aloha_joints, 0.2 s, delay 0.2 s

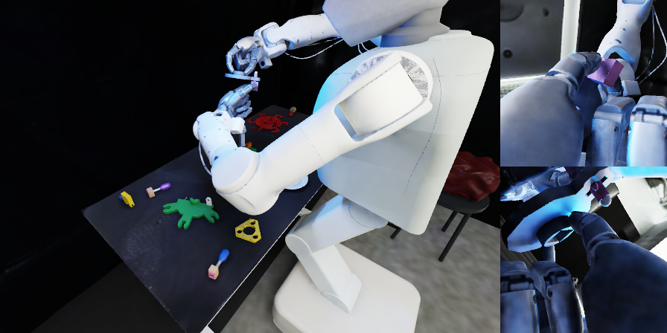R joints 116 -30 -26 79 -43 10 30, 464 61 395, -40 70 -59, -81 -57 -13, 32, tips -48 -74 201, -47 -118 202, -26 -75 100, -5 -78 93, 13 -85 83. L joints 51 -40 35 81 -14 48 2, 415 41 355, -55 -66 51, 57 -74 -35, 14, tips -40 83 193, -40 105 193, -25 77 99, -4 79 94, 15 84 84. Camera -80 660 622, 51 -60 -62, -77 -64 0
[0.890, -0.703, 0.609, 1.421, -0.252, 0.842, 0.029, 0.15, -0.040, 0.083, 0.193, -0.040, 0.105, 0.193, -0.025, 0.077, 0.099, -0.004, 0.079, 0.094, 0.015, 0.084, 0.084, 2.032, -0.528, -0.452, 1.383, -0.751, 0.171, 0.523, 0.33, -0.048, -0.074, 0.201, -0.047, -0.118, 0.202, -0.026, -0.075, 0.100, -0.005, -0.078, 0.093, 0.013, -0.085, 0.083]

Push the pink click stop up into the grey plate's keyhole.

[0.894, -0.700, 0.609, 1.406, -0.252, 0.853, 0.029, 0.26, -0.042, 0.081, 0.195, -0.041, 0.108, 0.195, -0.025, 0.077, 0.099, -0.004, 0.079, 0.094, 0.015, 0.084, 0.084, 2.032, -0.528, -0.453, 1.383, -0.752, 0.171, 0.522, 0.00, -0.048, -0.074, 0.201, -0.047, -0.118, 0.202, -0.026, -0.076, 0.100, -0.005, -0.078, 0.093, 0.013, -0.085, 0.083]
